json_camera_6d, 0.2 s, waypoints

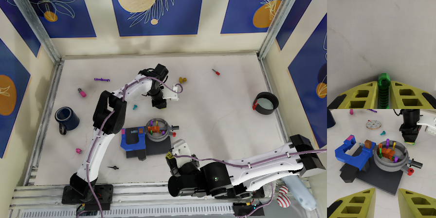R 36 160 818, -43 -41 80, 86 -45 23, 22. L -1 -21 1133, 30 46 84, 9 86 -50, 11. Camera 977, -1 -51 -86
{"right": {"position": [0.036, 0.160, 0.818], "rotation": [-0.263, -0.791, -0.552, 0.862, -0.450, 0.235], "gripper": 0.022}, "left": {"position": [-0.001, -0.021, 1.133], "rotation": [0.950, -0.228, -0.211, 0.095, 0.860, -0.501], "gripper": 0.011}}

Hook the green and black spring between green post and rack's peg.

{"right": {"position": [0.036, 0.159, 0.818], "rotation": [-0.263, -0.791, -0.553, 0.862, -0.450, 0.234], "gripper": 0.021}, "left": {"position": [-0.004, -0.031, 1.102], "rotation": [0.950, -0.228, -0.212, 0.095, 0.861, -0.501], "gripper": 0.000}}
